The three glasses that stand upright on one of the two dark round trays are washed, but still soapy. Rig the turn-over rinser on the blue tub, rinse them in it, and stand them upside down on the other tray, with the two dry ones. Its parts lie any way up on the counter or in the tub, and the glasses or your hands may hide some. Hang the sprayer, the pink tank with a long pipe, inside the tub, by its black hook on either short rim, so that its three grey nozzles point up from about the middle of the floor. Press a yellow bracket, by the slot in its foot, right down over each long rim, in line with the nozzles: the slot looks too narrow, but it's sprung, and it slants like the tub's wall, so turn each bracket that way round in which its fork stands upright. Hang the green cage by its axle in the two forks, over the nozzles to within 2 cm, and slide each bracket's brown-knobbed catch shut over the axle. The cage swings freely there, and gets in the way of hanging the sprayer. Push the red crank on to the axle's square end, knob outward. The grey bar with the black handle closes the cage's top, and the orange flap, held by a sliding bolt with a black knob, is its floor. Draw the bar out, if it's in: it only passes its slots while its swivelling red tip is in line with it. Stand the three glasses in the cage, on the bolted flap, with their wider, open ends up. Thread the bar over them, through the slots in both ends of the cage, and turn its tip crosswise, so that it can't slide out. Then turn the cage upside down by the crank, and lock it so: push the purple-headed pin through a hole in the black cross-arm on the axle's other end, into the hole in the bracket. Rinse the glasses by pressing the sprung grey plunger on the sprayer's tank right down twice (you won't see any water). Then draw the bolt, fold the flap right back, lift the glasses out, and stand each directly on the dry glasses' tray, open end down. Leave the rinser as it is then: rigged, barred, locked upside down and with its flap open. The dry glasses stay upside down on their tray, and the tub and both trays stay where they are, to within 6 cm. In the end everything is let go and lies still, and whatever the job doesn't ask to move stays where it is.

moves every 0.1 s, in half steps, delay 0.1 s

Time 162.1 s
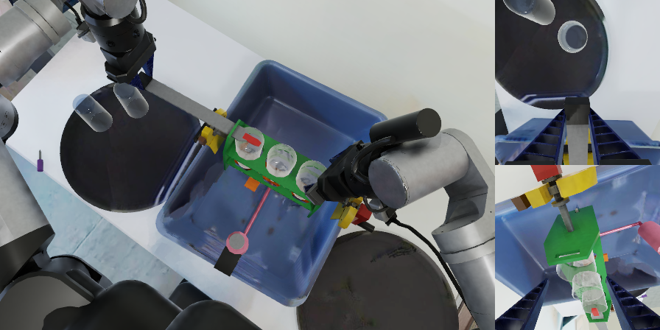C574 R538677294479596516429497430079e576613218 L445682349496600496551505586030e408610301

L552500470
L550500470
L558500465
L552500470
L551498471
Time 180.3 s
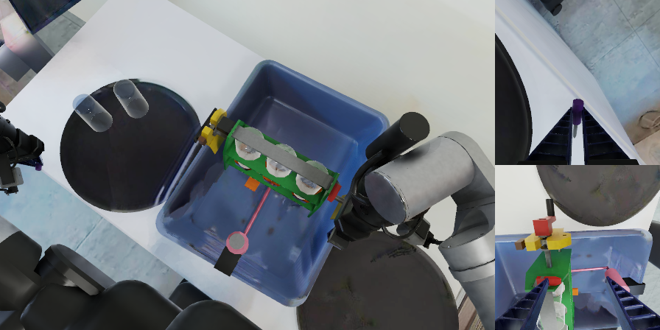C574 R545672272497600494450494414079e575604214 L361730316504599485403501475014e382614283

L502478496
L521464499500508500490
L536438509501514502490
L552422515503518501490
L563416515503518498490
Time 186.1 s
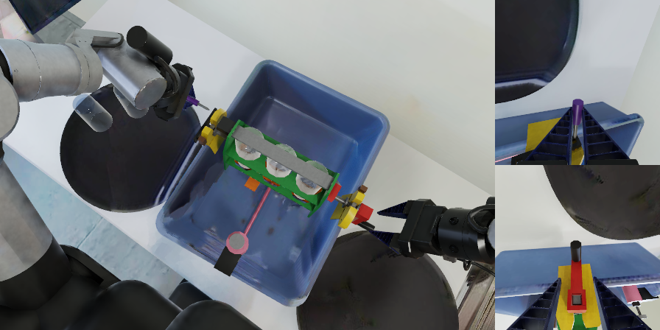C574 R573701271455587519450494414045e589635195 L468695346518594529540466585014e425582289

R512514493e501510490
hold
hold
hold
hold
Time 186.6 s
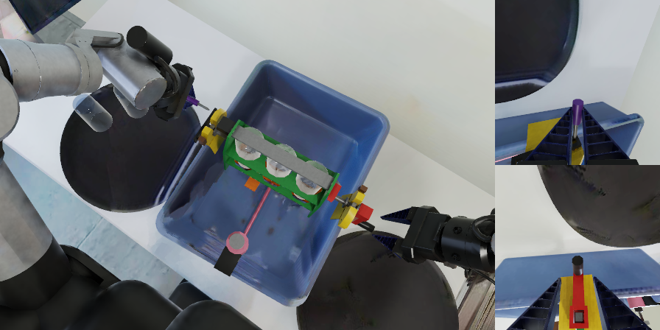C574 R575704270454586522449494414045e589639193 L468695346518594529540466585014e425582289

R494516501
R488526503498500501500
R483528503
R490516504
R494512501
R493514504
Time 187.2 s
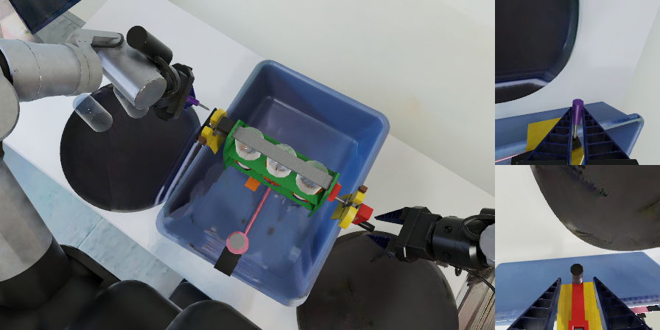C574 R573709270454586521449494414045e589640193 L468695346518594529540466585014e425582289

R490516504
R492512502
R494510501
R492510502
R492510502
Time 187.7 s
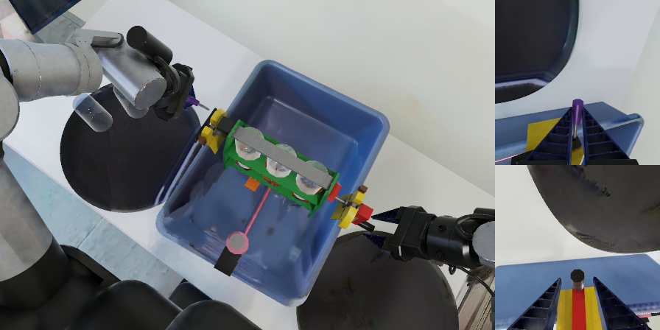C574 R572712271454586521449494415045e588642194 L468695346518594529540466585014e425582289

R492510502
R494506501498500501460
R496504500498500501460
R498502501500500500470
R498500501500500500484
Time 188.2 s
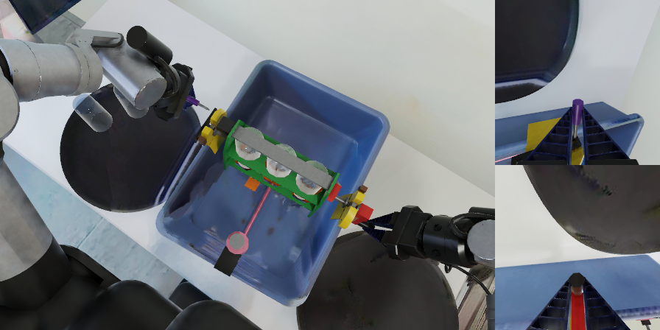C574 R571713271454586521449493415016e588643195 L468695346518594529540466585014e425582289

R497500499500500500485
R497500499500500500485
hold
hold
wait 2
R490496483
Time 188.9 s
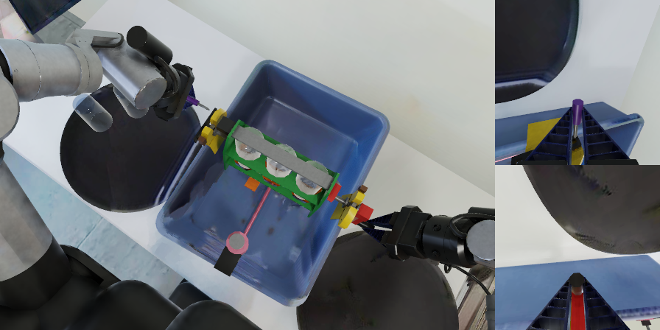C574 R571713271454586521449493415016e588642193 L468695346518594529540466585014e425582289

R478490464
R473480456
R474472457
R475462463
R477454467
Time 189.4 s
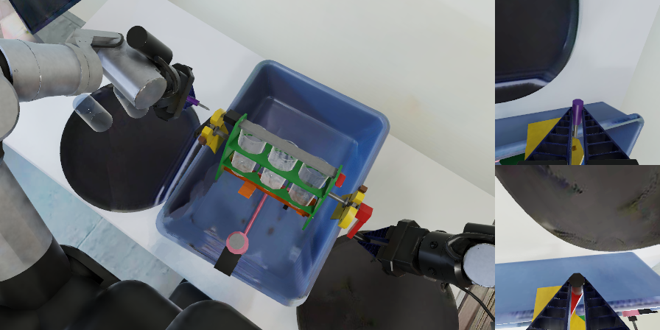C574 R566709263454587521448493415016e591639184 L468695346518594529540466585014e425582289

R483448475
R488444484
R493442493
R498438501
R505438511
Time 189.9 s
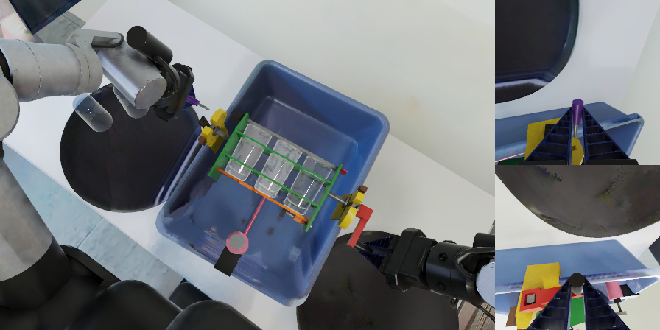C574 R563696257454587520448492415016e592632178 L468695346518594529540466585014e425582289

R509440523
R515446533
R520448537
R523458542
R522470540
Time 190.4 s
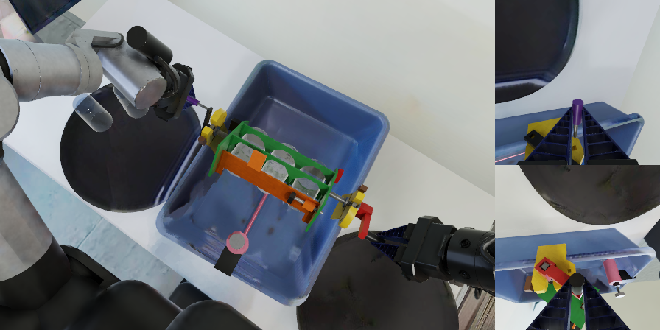C574 R567682263454587519449492414016e592628184 L468695346518594529540466585014e425582289

R518480533
R512488523
R511492522
R511494519
R511496519
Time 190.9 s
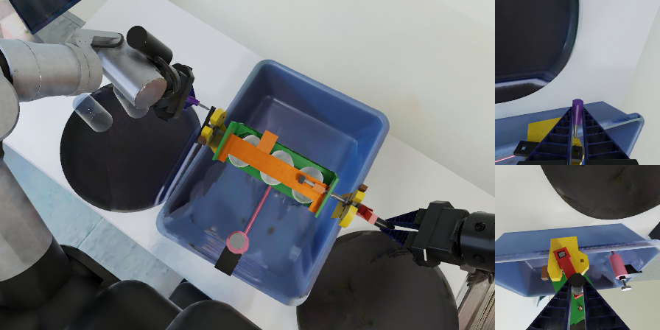C574 R569680268454586520449492414016e591627190 L468695346518594529540466585014e425582289

R509498515
R508500514
R507500512
R506500510
R506500510
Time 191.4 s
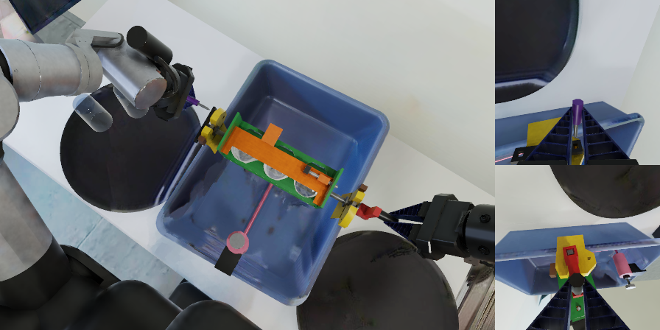C574 R571679272454586521449493414016e590627194 L468695346518594529540466585014e425582289

R505500509
R503500505
hold
hold
hold
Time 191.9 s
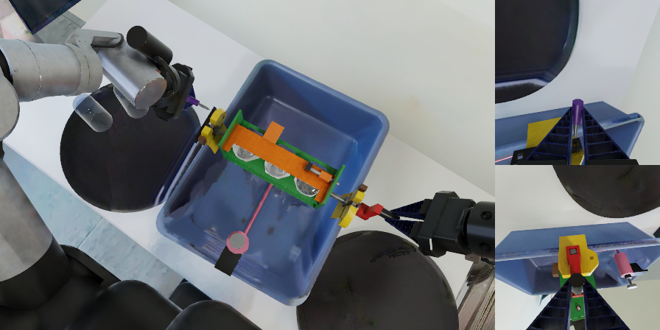C574 R572679272454586521449493414016e589627195 L468695346518594529540466585014e425582289

hold
hold
hold
hold
hold
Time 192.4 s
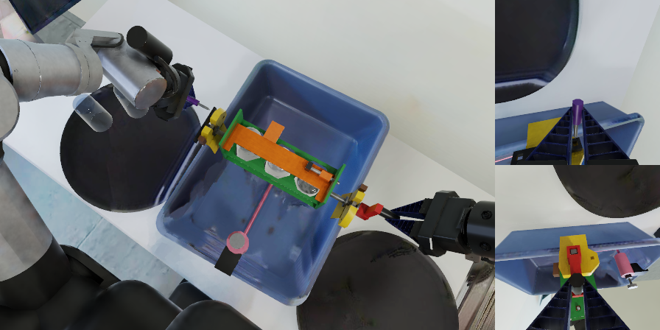C574 R572679273454586521449493415016e589627195 L468695346518594529540466585014e425582289

hold
hold
hold
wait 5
R502500503
R504500507
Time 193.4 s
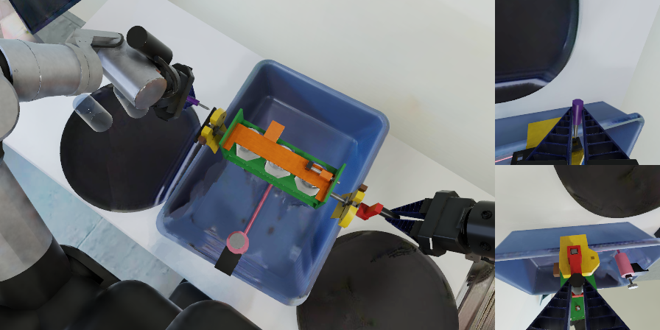C574 R572679273454586521449493414016e589627196 L468695346518594529540466585014e425582289

R504502507
hold
hold
hold
hold
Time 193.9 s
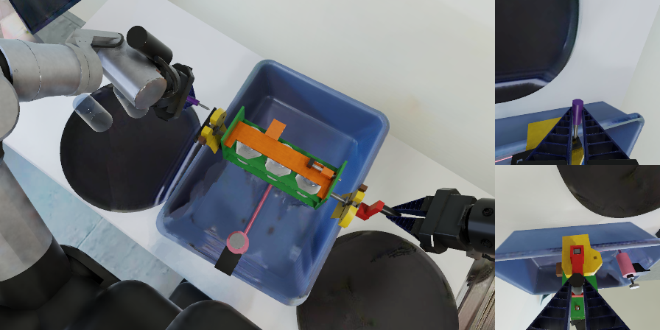C574 R573679274454586521448493415016e589627197 L468695346518594529540466585014e425582289

L504500500501498502490
L508500498
L507502496501500502490
L502502496
hold
hold
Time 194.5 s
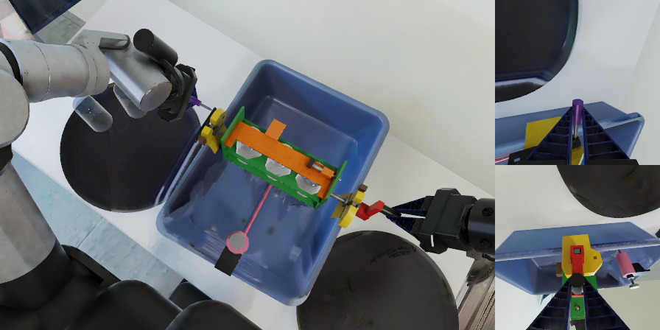C574 R573679274454586521448493415016e589627197 L470695345516594530540466585014e428581288

hold
L502500496
L507500496
L509500495
L510500494
L510500494
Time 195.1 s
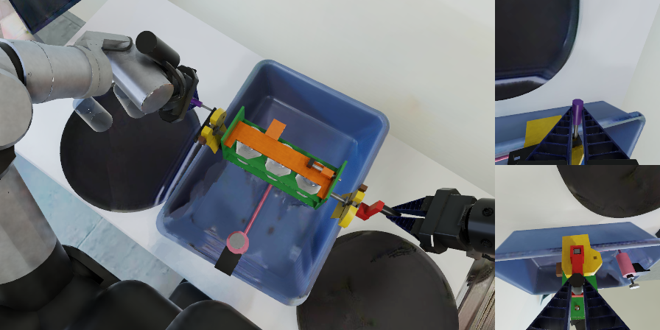C574 R573679274454586521448493415016e589627197 L470695345516594530539466585014e429581288

L511498495
L511500495
L513500494
L515498493
L511498495
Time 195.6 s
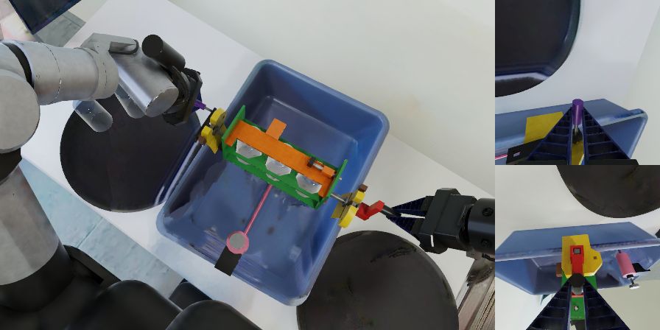C574 R573679274454586521449493415016e589627197 L472696343516594530540466585014e431580288

L511498495
L513498494
L515498493
L515498493
L515496493
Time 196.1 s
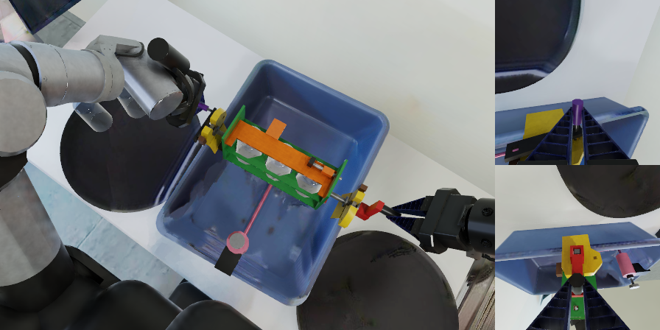C574 R573679274454586521449493415016e589627197 L474696342516594530539466585014e433580287

L516496492500502496490
L518496491
L515496493
L515496493
L516498495
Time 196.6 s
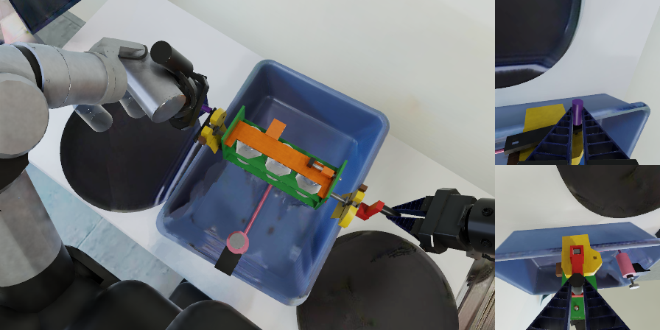C574 R573679274454586521449493415016e589627197 L477695340517594530539466585014e434580287

L514500496
L511498498
L511498498
L500500500500500500490
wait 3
R500500500500500500525 L502500499500500500523
R500500500500500500525 L502500499500500500523
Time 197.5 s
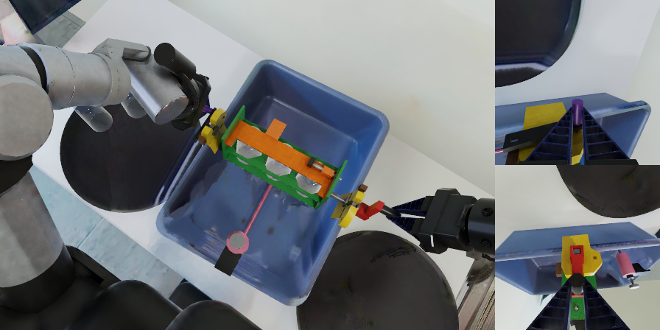C574 R573679274454586521449493414019e589627197 L477696340517594530539466585016e435579287

R500498500500500500518 L500500500500500500517
hold
hold
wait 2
R511478495 L496476493
R521460492 L493454485
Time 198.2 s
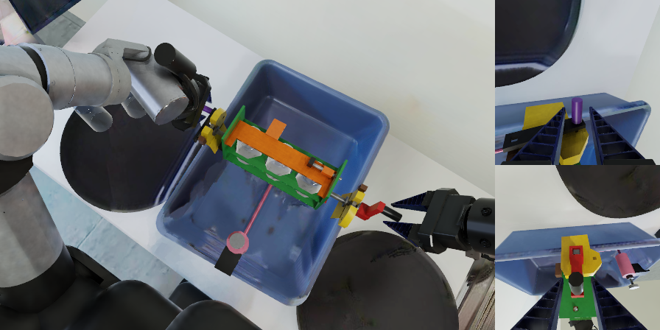C574 R573679273454586520449493414039e589627197 L477695340516594530539466585035e435579286

R526450493 L491444485502500499464
R525452492 L488444484500500500464
R514470496 L492466491500500500480
R504490500 L497490499
L495500499
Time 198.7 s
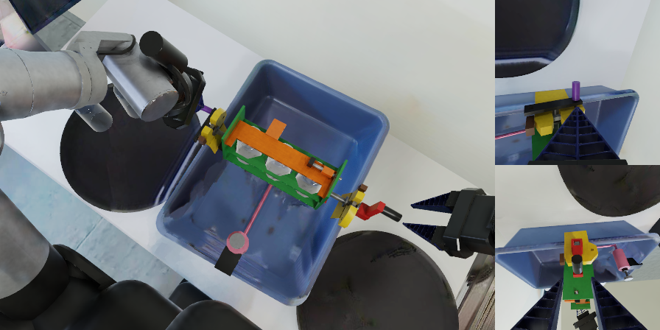C574 R578669272454587521449493415039e588623198 L476684336517594530539466585000e428573279

L498500501
hold
hold
L496498500e493500500
L492490498498496497500e479500496
L485482495496492493500e461500493
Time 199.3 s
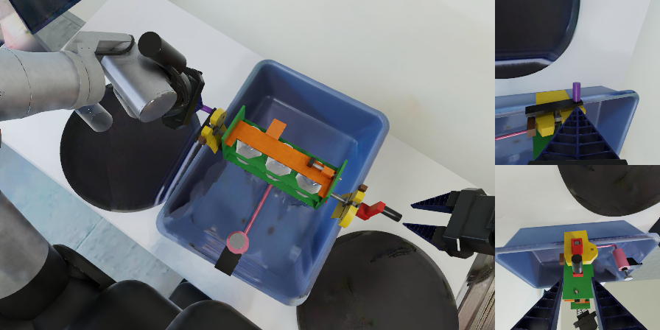C574 R578669272454586521449493414039e588623198 L475683336517594530539466585000e426574279

L480476491494488490500e443504490
L478474483489486486500e427512491
L482476474485488483500e415522491
L487482463482490483500e408534495
L496490451480492479500e406550499
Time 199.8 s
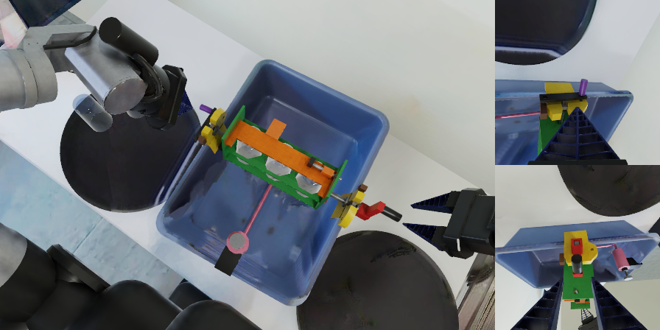C574 R578669271454586521449493414039e588623198 L470678332525594523526471592000e409578278

L509496438476496480500e410564506
L524504424472504482500e423580516
L539508415472512482500e439592528
L551510403473518483500e457600538
L559510396474526488500e483602548
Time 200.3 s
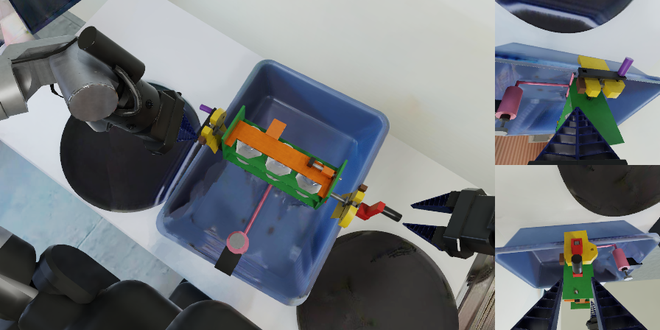C574 R578669271454586521449493414039e588623198 L475679313541591499525490596000e391597282

L563508389479534492500e509600558
L561506388485538498500e535590561
L554502389489542502500e556578562
L549502395499546505500e576564559
L538502404505546509500e587548555
